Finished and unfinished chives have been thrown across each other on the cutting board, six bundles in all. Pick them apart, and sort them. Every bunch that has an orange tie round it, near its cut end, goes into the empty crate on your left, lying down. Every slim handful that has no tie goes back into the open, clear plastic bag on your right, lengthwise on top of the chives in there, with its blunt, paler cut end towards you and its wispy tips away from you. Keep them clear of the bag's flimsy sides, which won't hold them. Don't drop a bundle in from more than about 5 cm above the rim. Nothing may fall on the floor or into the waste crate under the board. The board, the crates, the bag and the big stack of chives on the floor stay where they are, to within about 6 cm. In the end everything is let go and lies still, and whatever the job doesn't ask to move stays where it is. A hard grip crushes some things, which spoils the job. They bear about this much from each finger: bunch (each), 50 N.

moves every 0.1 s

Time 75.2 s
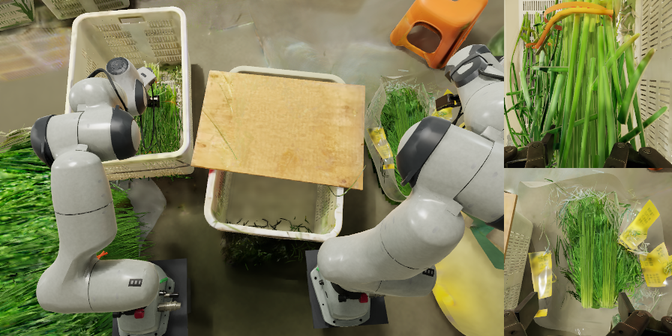C571 R653750386498598520600500508088e583632293 L392822419498599511599501510055e410678327

L490584529504501501490
L490578529504501501490
L491569528504501501490
L492562527504501501490
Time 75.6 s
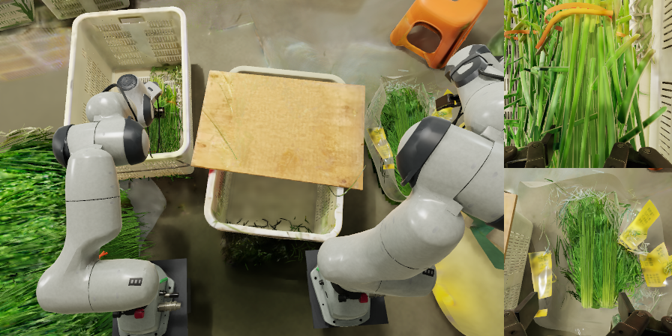C571 R653750386498598520600500508088e583632293 L390849420497599510599502510055e408702331

L493553527504501501490
L493546525504501501490
L493538523504501501490
L494531521
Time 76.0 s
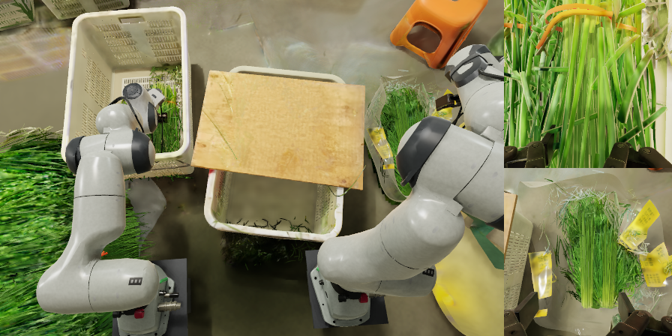C571 R653750386498598520600500508088e583632293 L389863422497599512599502510055e408717331

L494522519
L495515517
L496509515501501500520
L497505513501501500520
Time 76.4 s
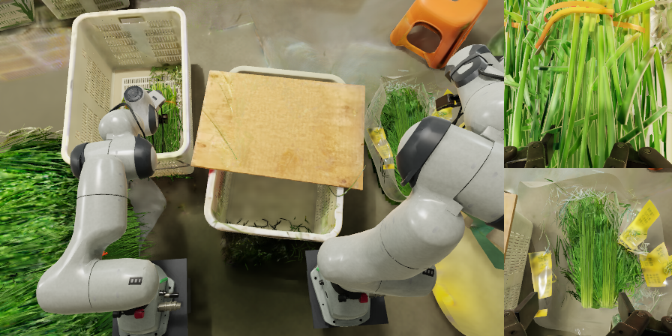C571 R653750386498598520600500508088e583632293 L388867424497599513599501511058e407723329

L498503512501501500520
L498503511501501501515
L498505508
L498507505
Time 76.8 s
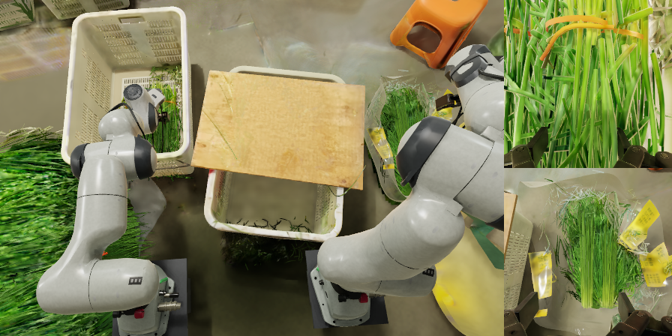C571 R653750386498598520600500508088e583632293 L389866425497599513599501511075e407724329

L498507506
L497504509
L497499511
L497495512
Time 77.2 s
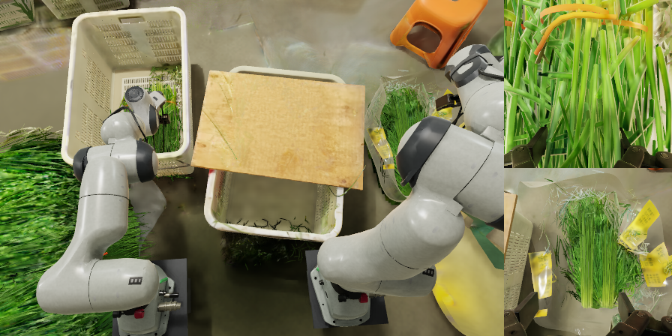C571 R653750386498598520600500508088e583632293 L389869425497599513599501510075e407728328

L497492509
L499493505
L500496501
L501498498
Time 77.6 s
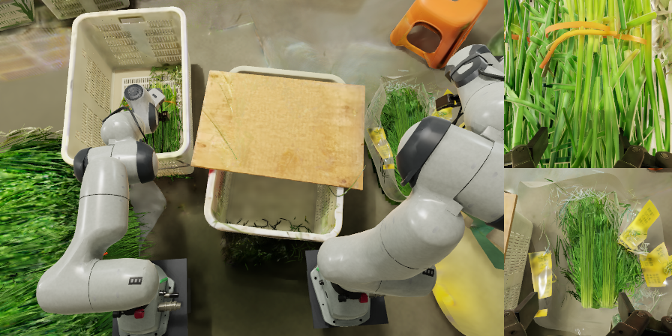C571 R653750386498598520600500508088e583632293 L388868427497599514599502510075e407729328

L501499497
L501499497
L501499497
L501499497
L500499497
L499499497
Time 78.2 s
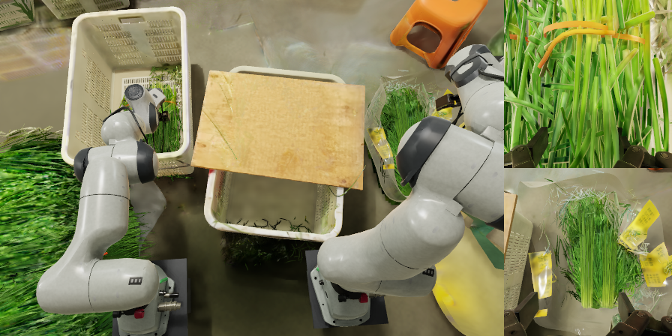C571 R653750386498598520600500508088e583632293 L388868427497599514599502510075e407729328

L499499497
L499499498
L500498498
L500498499
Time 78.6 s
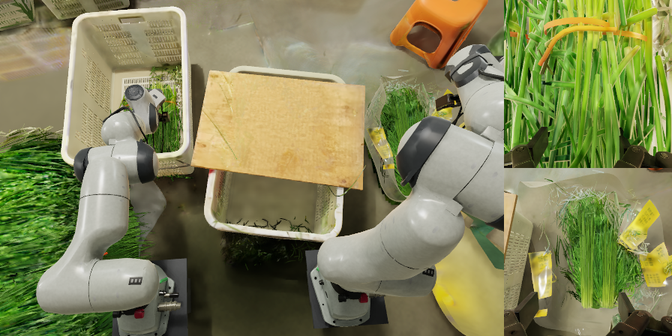C571 R653750386498598520600500508088e583632293 L388868426496599514599502510075e407729328

L500497500
L500497500
L500498500
hold
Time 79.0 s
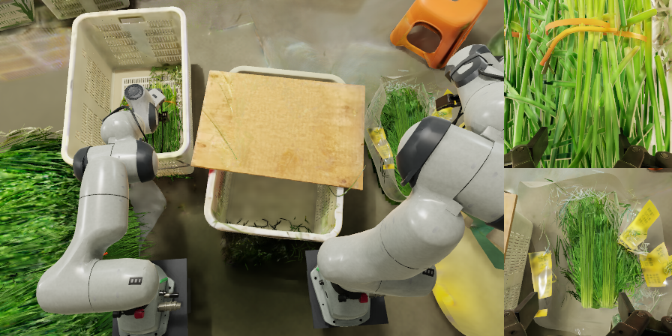C571 R653750386498598520600500508088e583632293 L388868426496599513599502510075e407728328

L501497500
L501494500
L502483500
L502474499
